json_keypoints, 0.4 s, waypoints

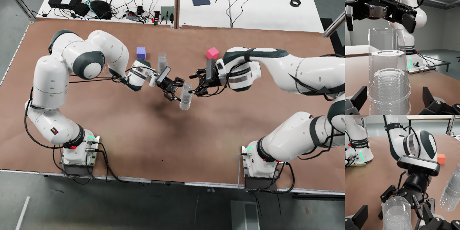R 285 -83 257, 2 86 -51, 100 -3 0, 90. L 278 -71 158, -46 -89 -7, -89 46 -1, 90. Camera -266 -20 1124, 39 1 -92, 7 -100 1
{"right": {"points": [282.3, -186.0, 317.6, 230.4, -81.3, 256.4, 339.9, -84.2, 256.6]}, "left": {"points": [333.3, 35.6, 166.1, 229.8, -45.7, 157.7, 327.1, -96.0, 159.0]}}

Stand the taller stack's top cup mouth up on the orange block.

{"right": {"points": [284.0, -173.2, 310.1, 232.8, -69.8, 246.1, 342.4, -73.5, 246.4]}, "left": {"points": [336.7, 22.9, 154.6, 235.2, -61.2, 148.7, 334.1, -108.9, 148.6]}}
